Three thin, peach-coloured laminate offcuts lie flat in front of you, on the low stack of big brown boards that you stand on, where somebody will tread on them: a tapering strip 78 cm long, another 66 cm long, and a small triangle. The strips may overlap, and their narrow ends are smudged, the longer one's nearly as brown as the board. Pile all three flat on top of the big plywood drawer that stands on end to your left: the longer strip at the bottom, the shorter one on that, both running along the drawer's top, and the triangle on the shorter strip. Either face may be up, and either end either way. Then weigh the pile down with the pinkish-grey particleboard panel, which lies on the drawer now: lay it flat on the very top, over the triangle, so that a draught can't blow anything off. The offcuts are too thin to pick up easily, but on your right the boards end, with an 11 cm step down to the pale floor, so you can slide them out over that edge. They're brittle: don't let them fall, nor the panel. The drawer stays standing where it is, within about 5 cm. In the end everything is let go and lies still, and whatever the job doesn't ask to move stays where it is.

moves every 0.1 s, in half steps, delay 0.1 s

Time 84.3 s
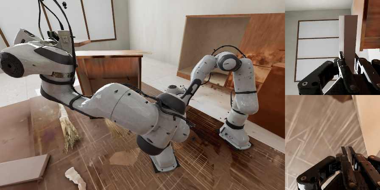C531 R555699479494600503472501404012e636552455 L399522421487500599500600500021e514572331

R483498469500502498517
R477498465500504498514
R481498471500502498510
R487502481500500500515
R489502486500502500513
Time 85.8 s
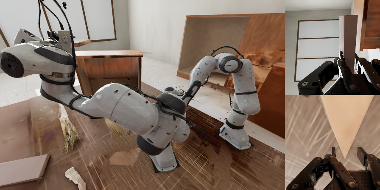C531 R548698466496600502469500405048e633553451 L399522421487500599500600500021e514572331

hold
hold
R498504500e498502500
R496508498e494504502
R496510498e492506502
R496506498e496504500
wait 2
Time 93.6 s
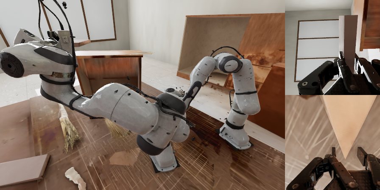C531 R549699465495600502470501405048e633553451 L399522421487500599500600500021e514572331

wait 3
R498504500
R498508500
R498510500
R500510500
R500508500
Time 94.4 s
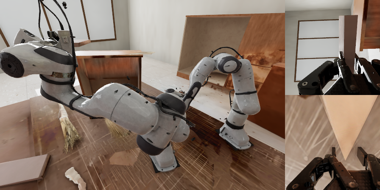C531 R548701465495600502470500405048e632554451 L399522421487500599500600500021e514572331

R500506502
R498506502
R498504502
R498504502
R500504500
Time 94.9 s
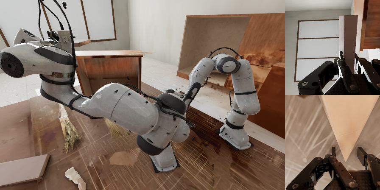C531 R548702465495600502470500405048e631555451 L399522421487500599500600500021e514572331

hold
R500504502
R500504502
R500504500
R500504500
R500504500
R500504500
R500504500
R500504500
R500504500
R500504500
R500504500
R500504500
R500504500
R500504500
R500504500
R500504500
R500502500
R500500500
R500498500500500498480
R500498500500500498480
R500500500498500498465
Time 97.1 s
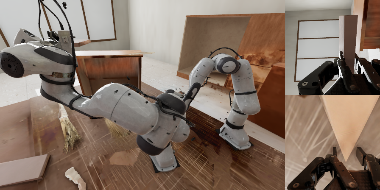C531 R548702466495600502470500405040e631555451 L399522421487500599500600500021e514572331

R504500498498500498474
R504500498498500500483
R504502496500500500484
R504502496500500500484
R504502496500500500484
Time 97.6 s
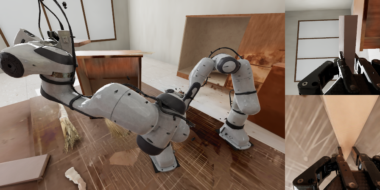C531 R548702466495600502470500405025e631555451 L399522421487500599500600500021e514572331

R504502498
R504502498
R504502498
R504502498
R504502498
R504502498
R504498498
R504494498
R504490498
R502484498
R500486498
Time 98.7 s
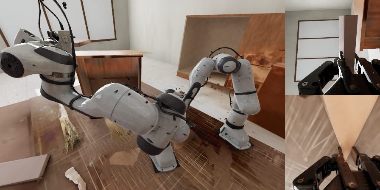C531 R548701466495600502470500405023e632554451 L399522421487500599500600500021e514572331

R500490498498500498487
hold
R498496500
R500500500
hold
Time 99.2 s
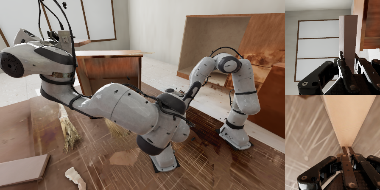C531 R549700465496600502470500405008e632554451 L399522421487500599500600500021e514572331

hold
hold
hold
R500494500500500500505
R500492500500500500505
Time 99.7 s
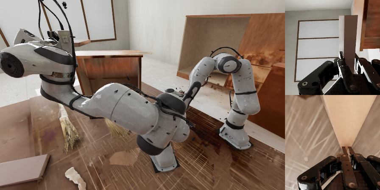C531 R549701465496600501470500405009e632554451 L399522421487500599500600500021e514572331

R502490500500500500522
R506490498500500500519
R506492498500500500531
R506494498500500500522
R504498500500502500514
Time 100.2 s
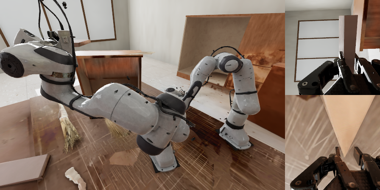C531 R549699465495600502470500405038e634553451 L399522421487500599500600500021e514572331

R504498500500502500505
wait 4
R502502500e500500500
R502506500e498502500
R502506500e496504500
R500506500e496504500
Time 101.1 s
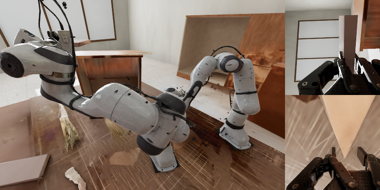C531 R550699465495600501469500405048e634552451 L399522421487500599500600500021e514572331

R498504500
hold
hold
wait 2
R498504502
R500506502
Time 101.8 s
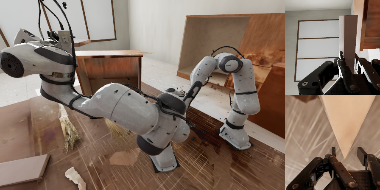C531 R550700465495600501469500405048e633553451 L399522421487500599500600500021e514572331

R500508500
R500510500
R500508500
R500508502
R498504500
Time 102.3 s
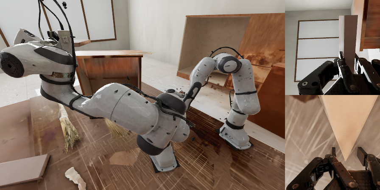C531 R550702465495600501469500405048e632554451 L399522421487500599500600500021e514572331

R498504500
R500504500
R500504502
R500504500
hold
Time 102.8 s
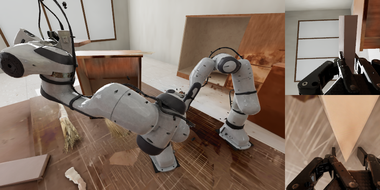C531 R550702465495600502469500405048e632554451 L399522421487500599500600500021e514572331

hold
R500504500
R500504500
R500504500
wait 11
R500502500
R500500500
R500500500500498500480
R500500500500498500480
R502500500500500500483
R502502498500500498493
R504504496
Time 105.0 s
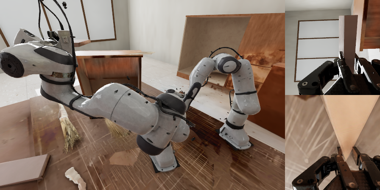C531 R549702466495600502469500405027e632554451 L399522421487500599500600500021e514572331

R504504496
R504504498
R504504498
R504504498
R504504498
R504504498
R504504498498500500481
R504504498498500500481
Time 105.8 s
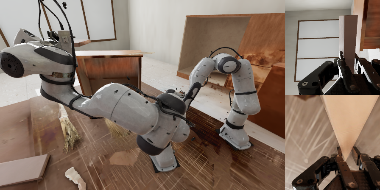C531 R549702466495600502469501405027e632554451 L399522421487500599500600500021e514572331

R502504496498500500483
R502504496500500500484
R502504496500500500484
R502504496
R502504496
R504504496
R504504496
R504504496
R504504496
R504500496
R504496496
R504492496
R502486496
R502486498
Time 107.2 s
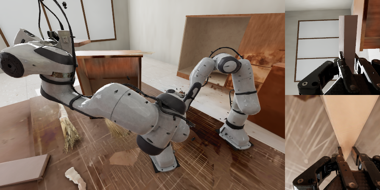C531 R549702465495600502469500405025e632554451 L399522421487500599500600500021e514572331

R502488500
R502494500498500500488
R502496500
R500494500
R500500500
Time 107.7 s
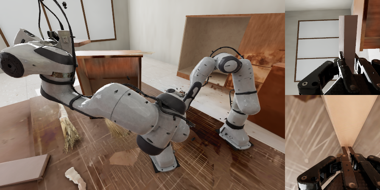C531 R550701465495600501469500405009e633553451 L399522421487500599500600500021e514572331

R500500500
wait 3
R500492500
R502484500
R516476491498502500500
R531474483496504500500
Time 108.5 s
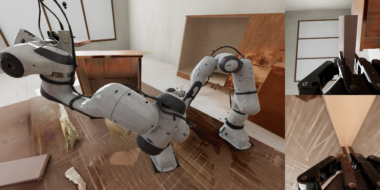C531 R550699465495600501469500405009e634552451 L399522421487500599500600500021e514572331

R547480474494506500495
R549488472494508500495
R543494476494506500500
R533496481496506500500
R527498487496504500500
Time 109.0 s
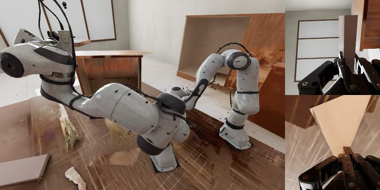C531 R560695459496600497464496407004e642547448 L399522421487500599500600500021e514572331

R523498487498504500500
R518498489498502500490
R514498491498502498496
R512498492
R512498494498502498500
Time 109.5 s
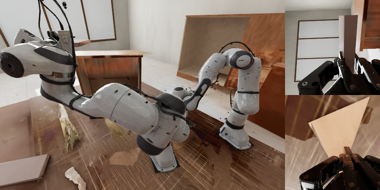C531 R565695456497600495461494408000e644545447 L399522421487500599500600500021e514572331

R514498493
R514498493
R510498494498502500500
R504498498
hold
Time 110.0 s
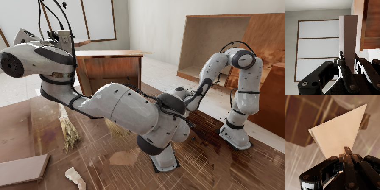C531 R568695455497600494460493409000e646544446 L399522421487500599500600500021e514572331

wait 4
R500504500
R500508500
R500516500
R498522500
R498518502
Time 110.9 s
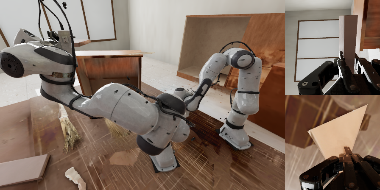C531 R568697454498600493460493409000e645545447 L399522421487500599500600500021e514572331

R496514504
R496512502
R498514500
R498512500
R498508502
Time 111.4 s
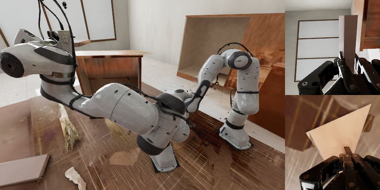C531 R568700454498600493460493409000e642546448 L399522421487500599500600500021e514572331

R498506502
R496508502
R496506502
R498506502
R498506502
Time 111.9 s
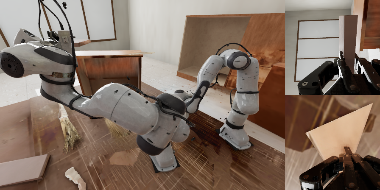C531 R568701455498600493460493409000e641547449 L399522421487500599500600500021e514572331

R498506500
R498506500
R498504502
R498504502
R498504502
R498504502
R498504500
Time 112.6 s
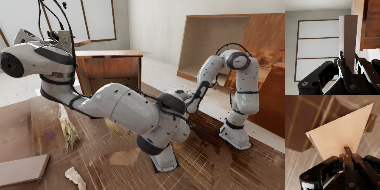C531 R568701455497600493460493409000e641547449 L399522421487500599500600500021e514572331

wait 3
R502502502
R502500502
R506500506
R510500508
R514500513
R518500513
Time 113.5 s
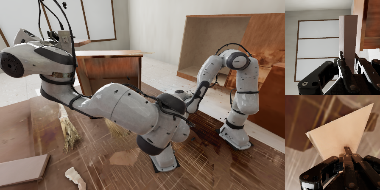C531 R568701456497600494459493409000e641547449 L399522421487500599500600500021e514572331

R519500515
R519500515
R519500515
R519500515
R521500515
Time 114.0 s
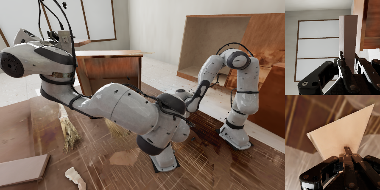C531 R572701460497600494459493409000e643547450 L399522421487500599500600500021e514572331

R521500515
R519500515
R519500515500502500500
R519500515
R521500515
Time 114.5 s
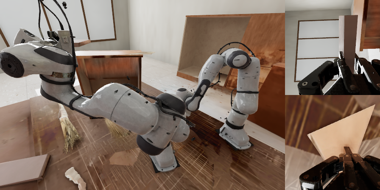C531 R575701464497600494459493409000e645546451 L399522421487500599500600500021e514572331

R521500515
R521500515
R519500515
R519500515
R519500515
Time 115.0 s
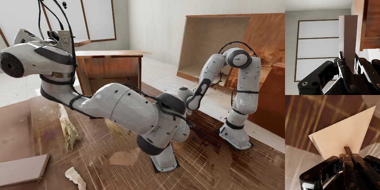C531 R580701468497600494459493409000e647545452 L399522421487500599500600500021e514572331

R521500515
R521500515
R519500515
R519500515
R519500515
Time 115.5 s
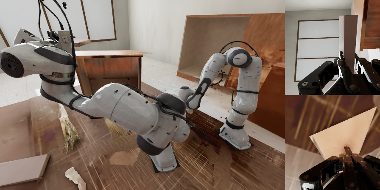C531 R583701472497600494459493409000e648544453 L399522421487500599500600500021e514572331

R521500515
R519500515500502500500
R520500513
R520500513
R521500515
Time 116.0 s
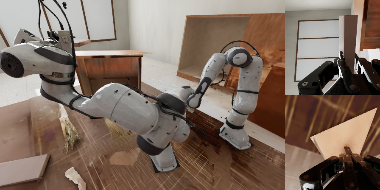C531 R587701476497600494458493410000e650544454 L399522421487500599500600500021e514572331

R521500517
R519500515
R519500515
R519500515
R521500515
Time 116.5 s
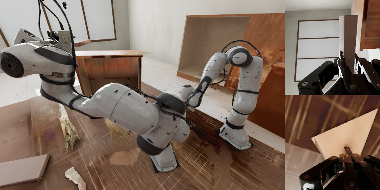C531 R591701480497600494458493410000e651544454 L399522421487500599500600500021e514572331

R519500515
R520500513
R519500515
R521500515500502500500
R521500515
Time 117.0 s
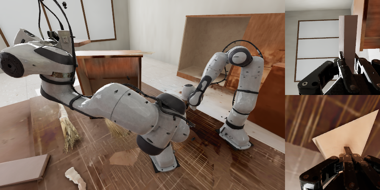C531 R595701484497600494457494410000e653543455 L399522421487500599500600500021e514572331

R520500513
R514500507
R512500506
R514500509
R514500509
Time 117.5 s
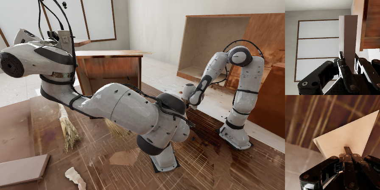C531 R597701486497600494457494410000e654543456 L399522421487500599500600500021e514572331

R512500506
R510500504
R510500504
R510500504
R508500500
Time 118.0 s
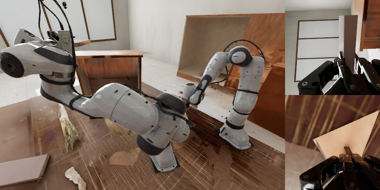C531 R599701488497600495457494410000e655543457 L399522421487500599500600500021e514572331

R506500498
R506500498
R506500498
R506500498
R504500498
hold
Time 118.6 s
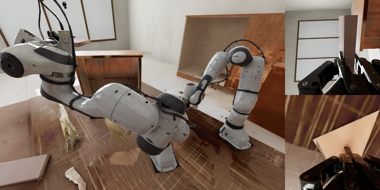C531 R600701488497600494457494410000e655543456 L399522421487500599500600500021e514572331

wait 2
R502500500
R502502502
R506502504
R508502508
R512502512
R514502513
R515502515
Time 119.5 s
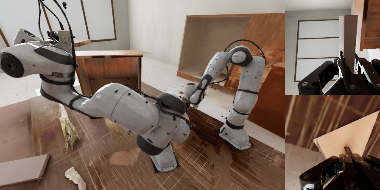C531 R602701490497600494457493410000e656543457 L399522421487500599500600500021e514572331

R517502515
R517502517500502500500
R517502517
R515502517
R517502517
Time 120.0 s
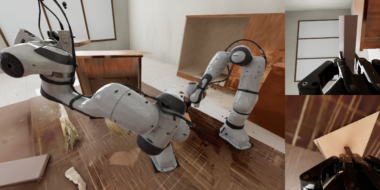C531 R605701493497600494456493410000e657542458 L399522421487500599500600500021e514572331

R517502517
R517502517
R517502517
R517502517
R517502517
